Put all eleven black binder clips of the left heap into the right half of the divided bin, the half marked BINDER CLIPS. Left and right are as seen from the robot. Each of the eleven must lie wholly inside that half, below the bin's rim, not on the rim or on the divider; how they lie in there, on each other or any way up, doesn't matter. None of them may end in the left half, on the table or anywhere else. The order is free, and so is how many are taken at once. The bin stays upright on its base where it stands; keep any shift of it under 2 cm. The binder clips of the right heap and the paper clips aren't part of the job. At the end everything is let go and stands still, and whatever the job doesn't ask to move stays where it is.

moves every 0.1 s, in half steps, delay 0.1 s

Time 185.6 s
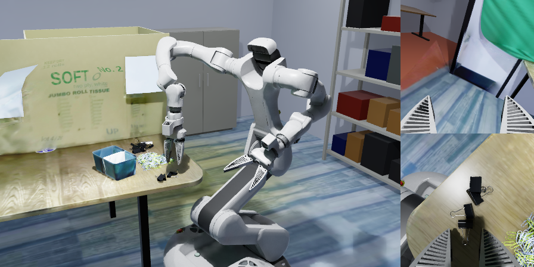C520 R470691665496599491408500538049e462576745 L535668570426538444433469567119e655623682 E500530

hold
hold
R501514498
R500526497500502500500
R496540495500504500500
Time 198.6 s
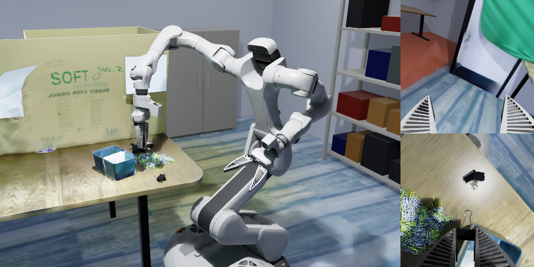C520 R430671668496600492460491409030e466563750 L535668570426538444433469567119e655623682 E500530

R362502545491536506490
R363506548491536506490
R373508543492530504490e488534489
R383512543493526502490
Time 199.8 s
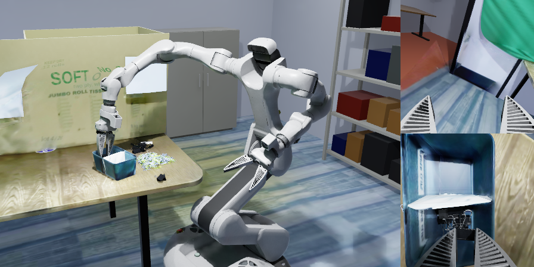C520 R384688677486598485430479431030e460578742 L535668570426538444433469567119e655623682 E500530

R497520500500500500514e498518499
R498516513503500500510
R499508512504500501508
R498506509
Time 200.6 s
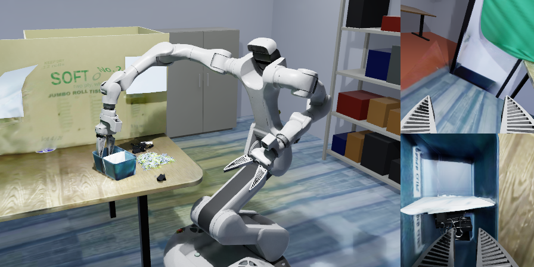C520 R384691676486598486430480431038e459581740 L535668570426538444433469567119e655623682 E500530

hold
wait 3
R503486502
R505472504
R505438506
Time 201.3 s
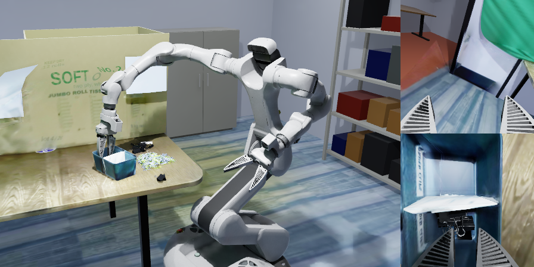C520 R385690677486598487430481431038e460580741 L535668570426538444433469567119e655623682 E500530

R507416508
R518418496
R530432487498500499500
R567456467502496491500
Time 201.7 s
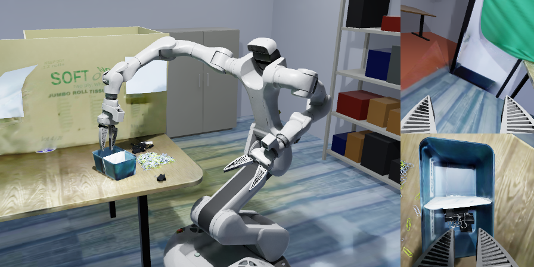C520 R389678678486598487430481431038e462575745 L535668570426538444433469567119e655623682 E500530

R596474447504494485500
R619486434505492479505
R622490429508490476505
R625494428510488473507e481492439
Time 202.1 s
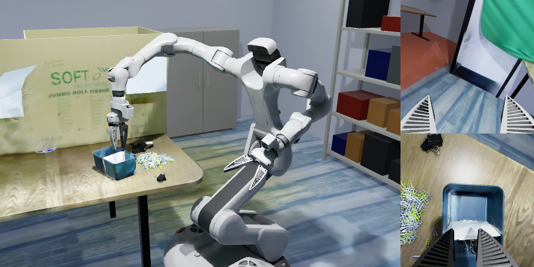C520 R408673669498600490432492427040e461570742 L535668570426538444433469567119e655623682 E500530

R627502432513488472505
R625518438513490472506
R618524441513490472500
R605548446511490476505
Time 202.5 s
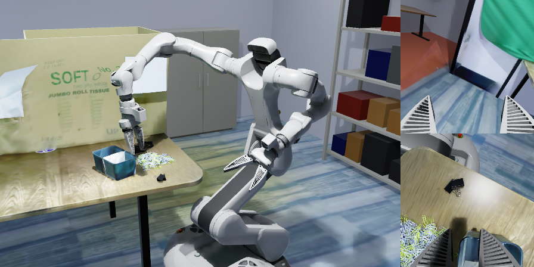C520 R432674656517599499438510422047e458570729 L535668570426538444433469567119e655623682 E500530

R596570451509492477500
R579572464506494482500
R564562470505494486500e499522444
R542540477502496491500e501506458
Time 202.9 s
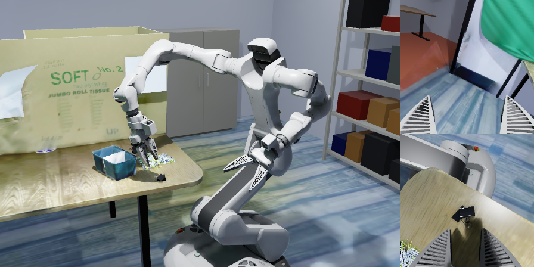C520 R448686648530595506444523421050e456576717 L535668570426538444433469567119e655623682 E500530

R524522478
R512510487
R508504493
R505500494
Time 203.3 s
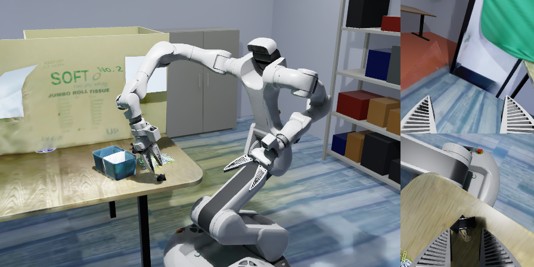C520 R452690646531595508446524420050e456577712 L535668570426538444433469567119e655623682 E500530

R505500494
R505500494
R504498495
R501498496
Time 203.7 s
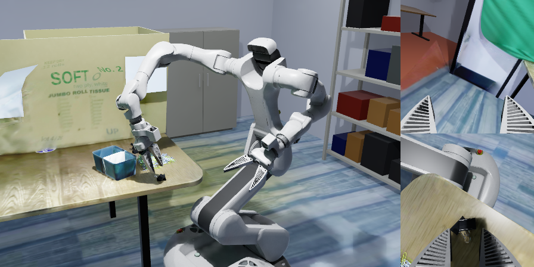C520 R453690645532595507446524420050e456577712 L535668570426538444433469567119e655623682 E500530

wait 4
R504512501
R509524502
R515536504
R517542507503498500500
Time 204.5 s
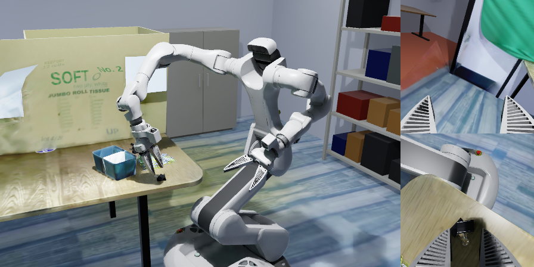C520 R454693644532595506445524420050e456578712 L535668570426538444433469567119e655623682 E500530

R514538508e501504486
R510532507e501500488
R506516499
R501508498
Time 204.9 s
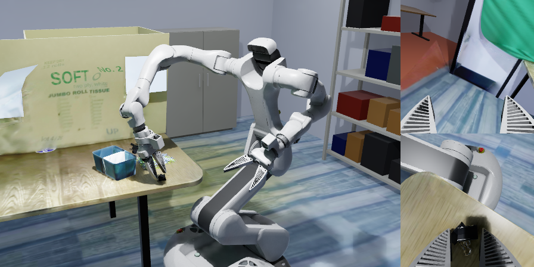C520 R456699645532594508446525420050e456579710 L535668570426538444433469567119e655623682 E500530

R502506504500500500464
R500504503500500500464
R500502503500500500477
R500502503500500500477
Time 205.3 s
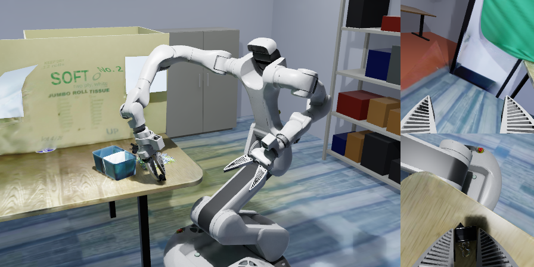C520 R456700645532595507446524419037e456579710 L535668570426538444433469567119e655623682 E500530

R500502503500500500477
R499496502
R496488502
R490470500
R484452498e504468495
R478434493e505460494
R471422489
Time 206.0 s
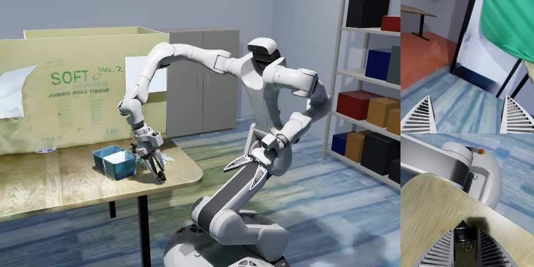C520 R455695646533594508446525420037e457576710 L535668570426538444433469567119e655623682 E500530

R476436489
R483454493
R491476496
R495488496
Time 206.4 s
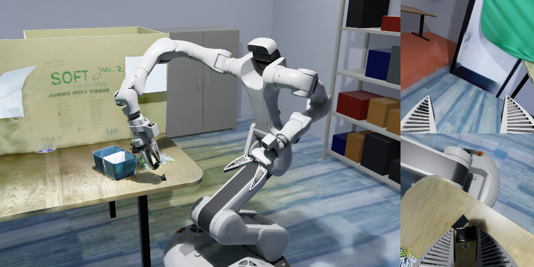C520 R451685645532594508446525420037e457571710 L535668570426538444433469567119e655623682 E500530

R500494497e502490494
R500494497e502490494
R495494496
R495494496
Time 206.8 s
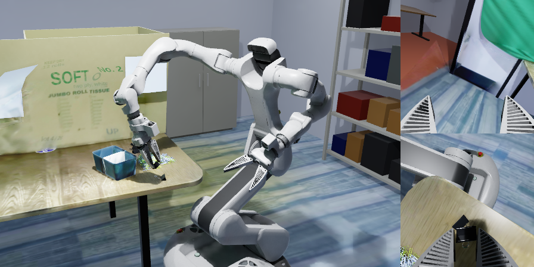C520 R451684645532594508446525420037e457570710 L535668570426538444433469567119e655623682 E500530

R496496499
hold
hold
hold
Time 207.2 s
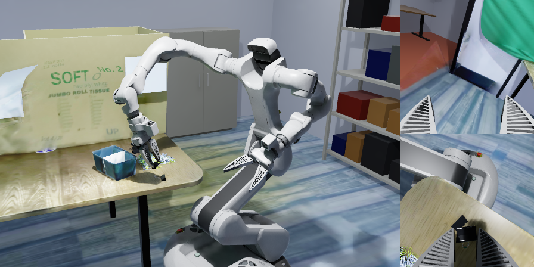C520 R451683644532594507446524419037e457570710 L535668570426538444433469567119e655623682 E500530

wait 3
R492486504
R483474510500500503490
R451450526500504507490
R425432541499506512490
R395446554497508518490
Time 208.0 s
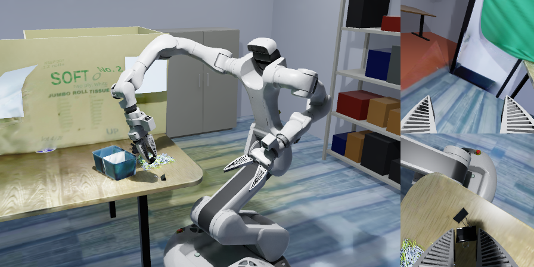C520 R445677648529595507444523420037e458567713 L535668570426538444433469567119e655623682 E500530

R380466561497510520490e505474544
R373486568496512522490e503486540
R368490564495512524490
R367496568496512522490
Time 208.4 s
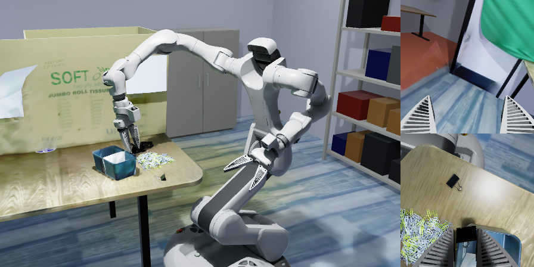C520 R421671660517599504436513424037e459563721 L535668570427538444433469567119e655623682 E500530

R367498568497510520490
R384510563498508516490
R399522559498508513490
R433552543500506507490
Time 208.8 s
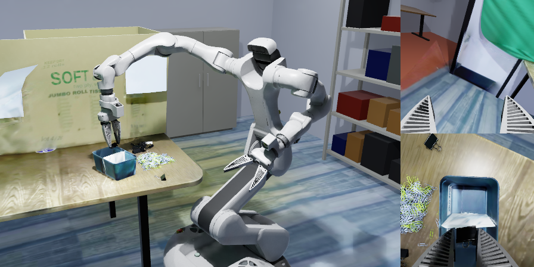C520 R396671672503600500430502429037e458567725 L535668570427538444433469567119e655623682 E500530

R463576530502502504490
R489586514
R500584507
R503562502
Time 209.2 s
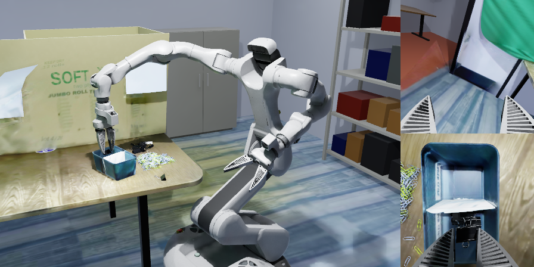C520 R389683677500600500429500430037e456575724 L535668570426538444433469567119e655623682 E500530

R504542505
R502520501500500500518
R502510501500500500518
R500506500500500500516
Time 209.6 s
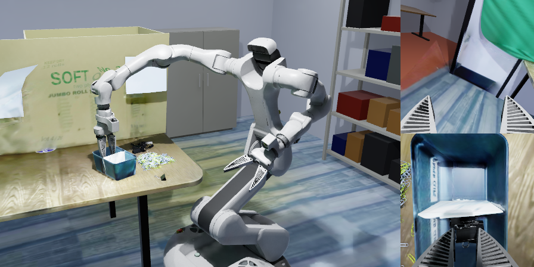C520 R389690677500600500429500430044e456579723 L535668570426538444433469567119e655623682 E500530

R502506501
R500504503
hold
hold
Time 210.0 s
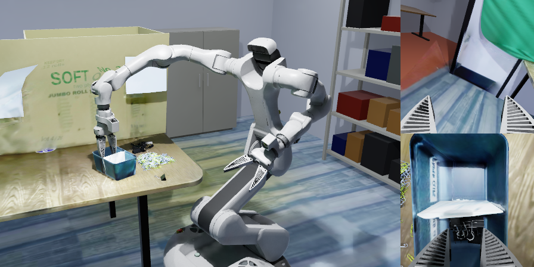C520 R389690677500600500429500430053e456579723 L535668570426538444433469567119e655623682 E500530

hold
hold
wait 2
R500486500
R500470500
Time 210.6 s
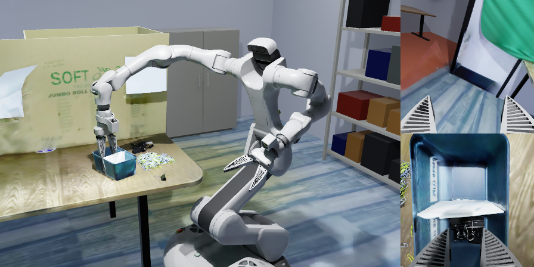C520 R389690677500600500429500430053e456579724 L535668570426538444433469567119e655623682 E500530

R500440500
R498420499
R511426496500498500500
R526440489500494500500
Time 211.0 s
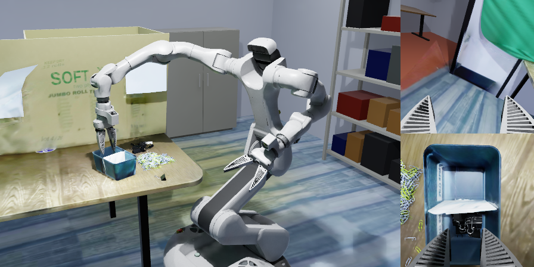C520 R390680677501600500429501429053e457573725 L535668570426538444433469567119e655623682 E500530

R566462474500484500500
R599476461498474499500
R618484448497462498500
R621486448496456495500
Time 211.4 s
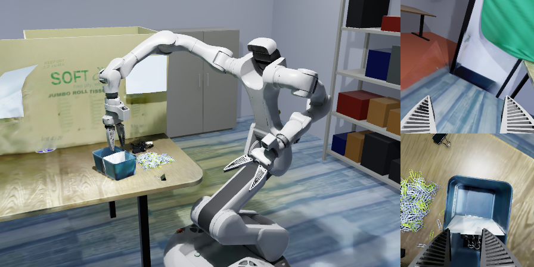C520 R405675671502600501440502420053e459563730 L535668570426538444433469567119e655623682 E500530

R626490447496450495500
R626492447496448495500e507482510
R624508450498448493500e501496498
R622528456498450493500
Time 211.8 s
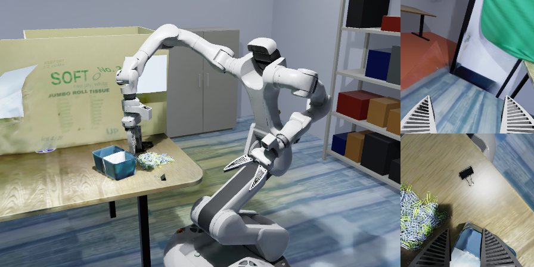C520 R430674661506600500471501404053e461558731 L535668570426538444433469567119e655623682 E500530

R610556462499456494500
R599572467499460494500
R579570477499470494500
R567560483501480496500
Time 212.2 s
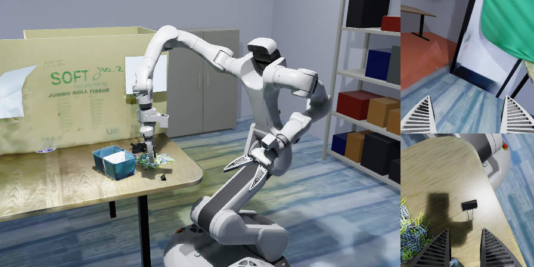C520 R449684653509600500499500400053e460559726 L535668570426538444433469567119e655623682 E500530

R543540489502488497500
R526526495501494498500e494520488
R512512497e496514499
R506506502
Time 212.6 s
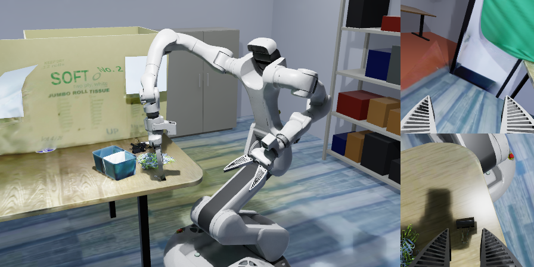C520 R457691650510599501508500400053e459562722 L535668570426538444433469567119e655623682 E500530

R500502503
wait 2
R500514503500494500500
R503528502500488500500
R507540500500486500500
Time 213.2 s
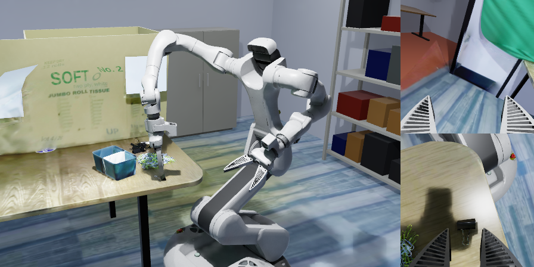C520 R457693651510599501510500401053e458564722 L535668570426538444433469567119e655623682 E500530

R507546500500486500500
R507542500501492498500
R507534500
R504522498
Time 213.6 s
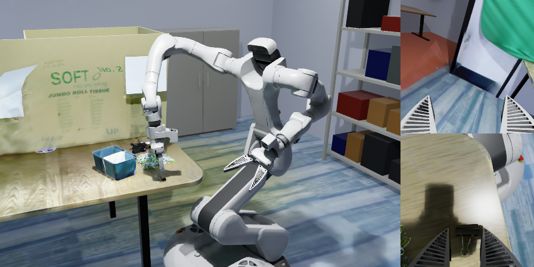C520 R458701651510599503517501401053e457568719 L535668570426538444433469567119e655623682 E500530

R502514497
R500506497497500500461
R498502496497500500461e498508506
R498500499500500500475
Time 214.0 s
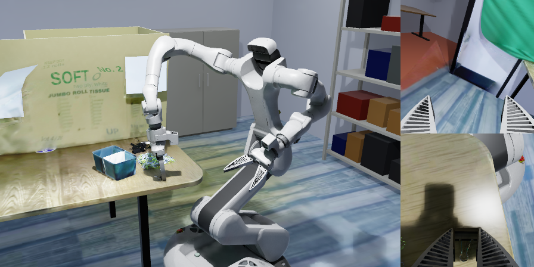C520 R459703651510599502518500402039e457569718 L535668570426538444433469567119e655623682 E500530

R500502500500500500475
R499502502500502500475
R497494500
R497486500
R496466499
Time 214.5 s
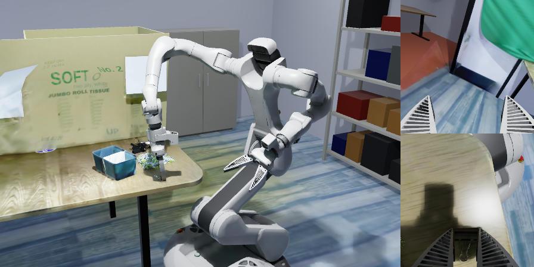C520 R459703651510599502517500402039e457569719 L535668570426538444433469567119e655623682 E500530

R498450499
R498432496
R496420495
R495434494
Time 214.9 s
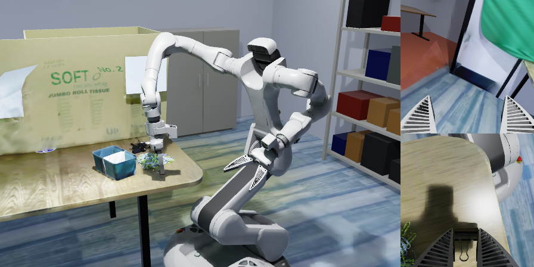C520 R457694651510599503517501401039e458566721 L535668570426538444433469567119e655623682 E500530

R498452493e504492515
R502474497e500502510
R506490499
R504496501
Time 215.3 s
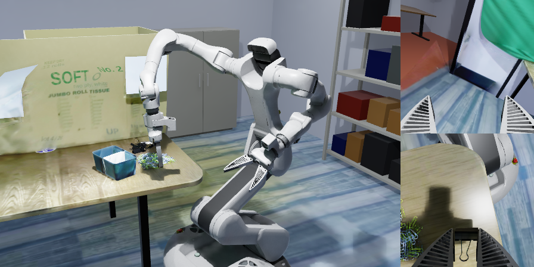C520 R456686650510600502517500401039e459563724 L535668570426538444433469567119e655623682 E500530

R503496500
R503496500
R503498500
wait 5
R489488504500502500490
R478476509500506500490
R446450520500520500490
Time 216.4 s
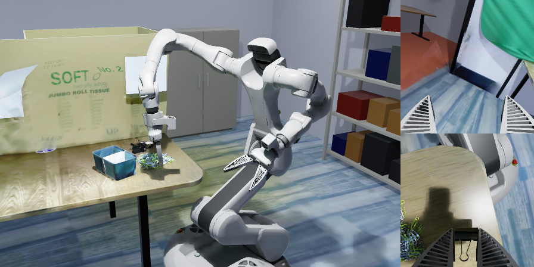C520 R456684651511599502516500401039e459563725 L535668570426538444433469567119e655623682 E500530

R420432530500532500490
R387442538499546502490
R371460546499556502490
R361484554500562503490
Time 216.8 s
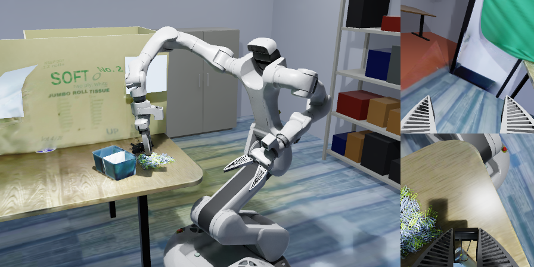C520 R440674658511599500492501400039e460562731 L535668570427538444433469567119e655623682 E500530

R358496554500566503490
R360506558500564500490
R362508562501562498490
R373512558503552500490
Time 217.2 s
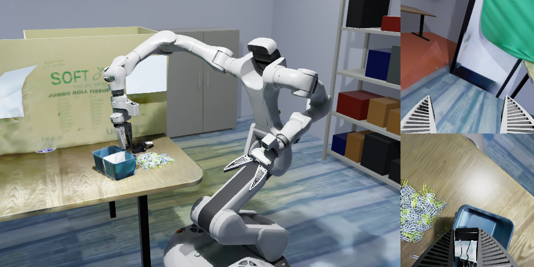C520 R412671668509599494450500413039e459567733 L535668570427538444433469567119e655623682 E500530

R384518553503542500490
R419544539503526500490
R449568529503514500490
R482580514
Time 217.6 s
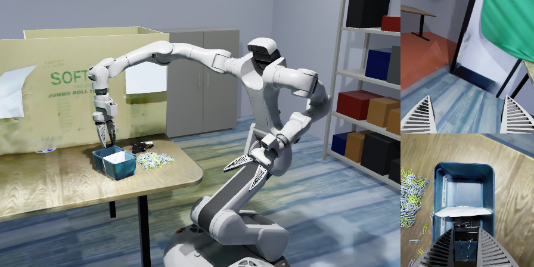C520 R391674676507599492430499429039e456579727 L535668570426538444433469567119e655623682 E500530

R501584506
R506564499
R506542499
R501520498500500500518e500500497
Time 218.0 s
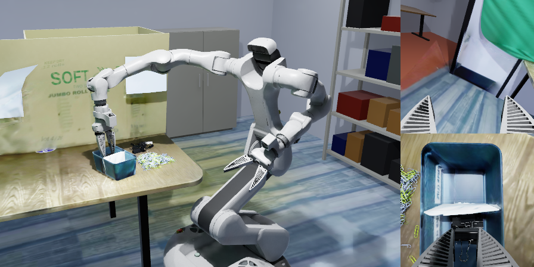C520 R390687677508599493429501430039e456587723 L535668570426538444433469567119e655623682 E500530

R501510498500500500518e500494497
R496498495499498502516
R496498495
hold
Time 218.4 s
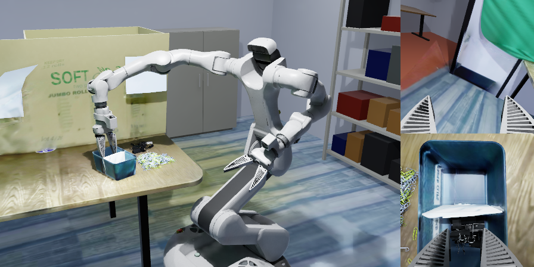C520 R390689677508599493429501429054e456587723 L535668570426538444433469567119e655623682 E500530

hold
hold
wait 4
R499482502
R498464503
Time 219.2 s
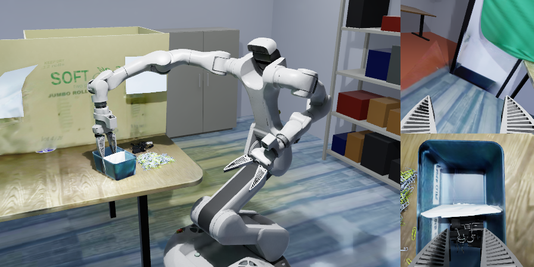C520 R390688677508599493429500429054e456586723 L535668570426538444433469567119e655623682 E500530

R498426506500500500509
R500400510500500500509
R509398524500502500540
R519410541500502500540
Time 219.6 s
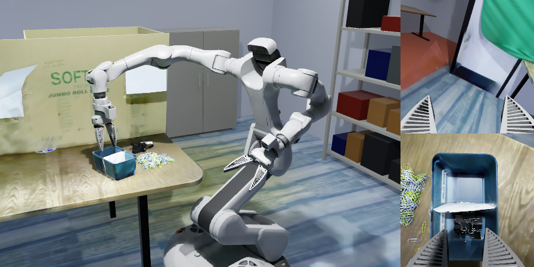C520 R390675678508599493429501429069e456579726 L535668570426538444433469567119e655623682 E500530

R517434537500500503534
R509454524500500503516e514452535
R503476512499500502507
R500486497
